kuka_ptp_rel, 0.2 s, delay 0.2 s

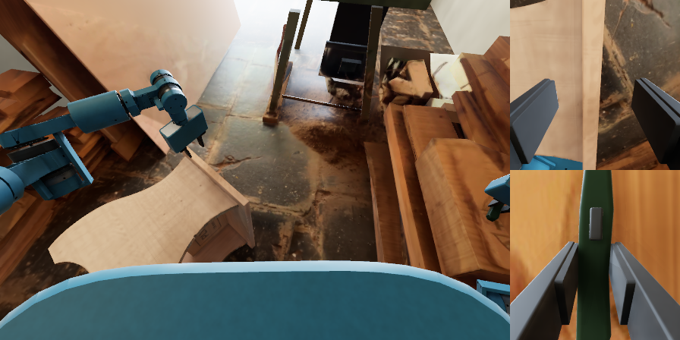R joints 116 -60 95 104 12 -114 -140, 358 -742 656, 27 -29 -92, -74 -68 0, 21. L joints -150 -82 165 -72 -53 84 -108, 608 215 656, 13 -3 -99, 73 -67 11, 54. Torso joints 16. Base. Camera 65 -1 1262, 59 0 -81, -2 -100 -1

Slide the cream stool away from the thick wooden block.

R: PTP_REL {A1 -0.25, A2 -0.12, A3 0.03, A4 -0.16, A5 -0.13, A6 0.39, A7 -0.02}
R: GRIP(0.0)
L: GRIP(54.1)
